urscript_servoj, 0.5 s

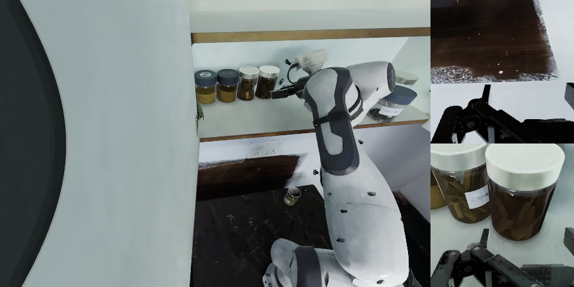R joints -32 -31 17 -105 53 117 127, 533 -242 747, 75 44 -50, 51 -86 0, 88. L joints 0 -62 11 -161 6 127 2, 352 364 395, 47 -2 -88, -2 100 -3, 88. Camera -86 32 1091, 69 -3 -72, -4 -100 0
servoj([-0.5636, -0.5380, 0.2969, -1.8354, 0.9274, 2.0419, 2.2091]) # right
rq_move(1) # right
servoj([-0.0060, -1.0898, 0.1982, -2.8063, 0.1049, 2.2190, 0.0314]) # left
rq_move(0) # left

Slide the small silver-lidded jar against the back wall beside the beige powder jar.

servoj([-0.7185, -0.8256, 0.2336, -2.0267, 0.8305, 2.0837, 2.4004]) # right
rq_move(0) # right
